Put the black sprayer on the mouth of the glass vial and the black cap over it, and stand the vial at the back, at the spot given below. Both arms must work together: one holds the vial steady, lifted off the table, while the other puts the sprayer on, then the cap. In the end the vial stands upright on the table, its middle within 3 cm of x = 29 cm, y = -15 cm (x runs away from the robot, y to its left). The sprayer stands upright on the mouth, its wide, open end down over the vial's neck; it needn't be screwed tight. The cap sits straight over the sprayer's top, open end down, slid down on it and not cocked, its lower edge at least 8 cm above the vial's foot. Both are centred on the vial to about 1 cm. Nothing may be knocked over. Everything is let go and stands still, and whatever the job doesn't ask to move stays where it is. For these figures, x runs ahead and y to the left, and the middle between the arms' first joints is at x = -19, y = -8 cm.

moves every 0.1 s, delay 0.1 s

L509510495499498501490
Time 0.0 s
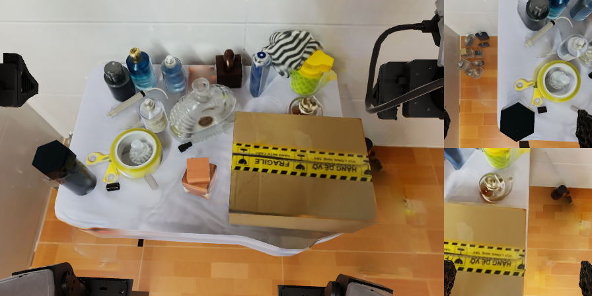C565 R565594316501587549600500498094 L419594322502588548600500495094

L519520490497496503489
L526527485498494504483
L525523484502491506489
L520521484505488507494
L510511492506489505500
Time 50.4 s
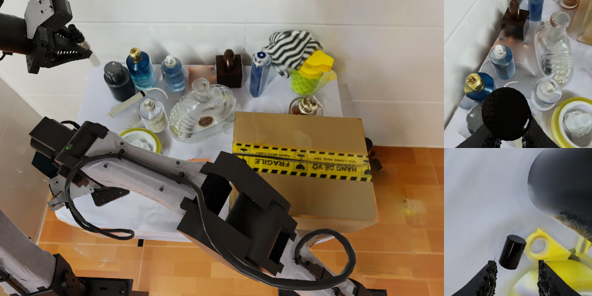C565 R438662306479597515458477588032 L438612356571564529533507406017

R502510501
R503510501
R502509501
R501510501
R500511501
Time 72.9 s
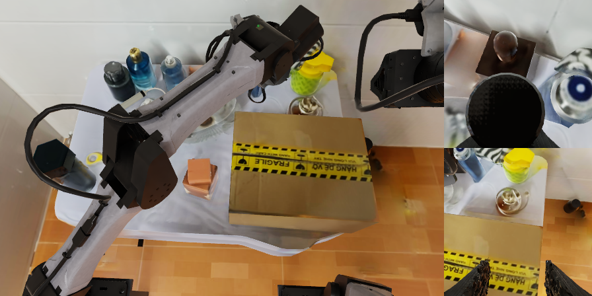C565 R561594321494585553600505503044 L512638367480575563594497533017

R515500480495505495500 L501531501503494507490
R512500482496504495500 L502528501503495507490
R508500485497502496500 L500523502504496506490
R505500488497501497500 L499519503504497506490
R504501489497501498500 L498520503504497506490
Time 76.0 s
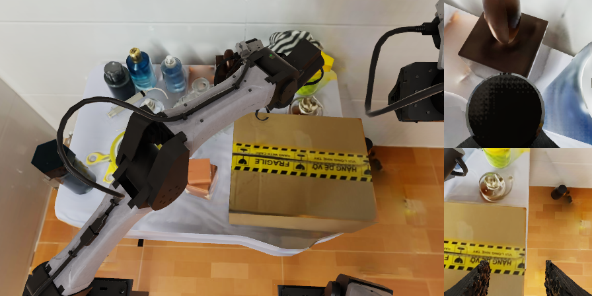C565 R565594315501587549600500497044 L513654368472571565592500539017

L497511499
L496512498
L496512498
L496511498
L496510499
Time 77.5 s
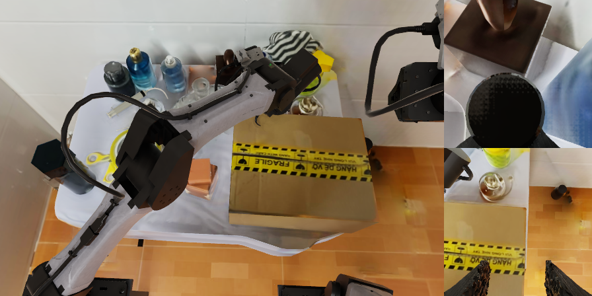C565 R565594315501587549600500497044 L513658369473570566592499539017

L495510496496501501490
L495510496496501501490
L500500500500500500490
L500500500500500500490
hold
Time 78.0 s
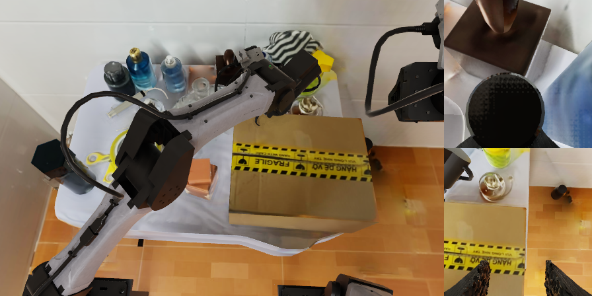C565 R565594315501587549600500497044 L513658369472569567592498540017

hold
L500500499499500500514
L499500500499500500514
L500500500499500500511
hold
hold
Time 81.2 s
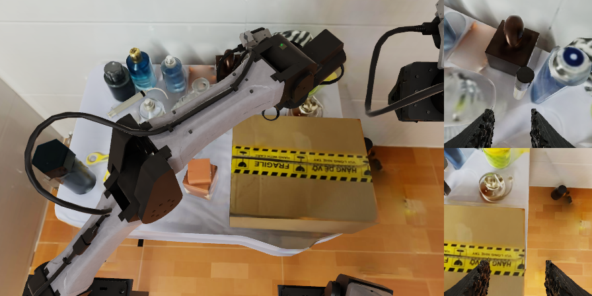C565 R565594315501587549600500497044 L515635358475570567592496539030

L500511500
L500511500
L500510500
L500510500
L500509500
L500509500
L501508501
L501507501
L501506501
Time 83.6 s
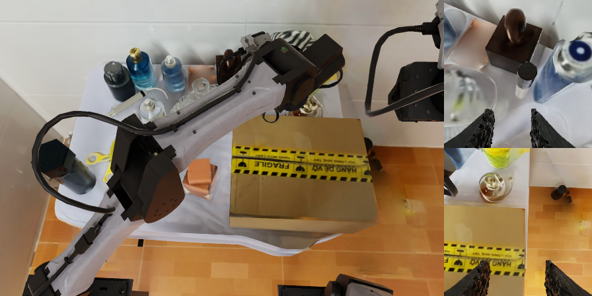C565 R565594315501587549600500497044 L515638358473570566592498540030

done
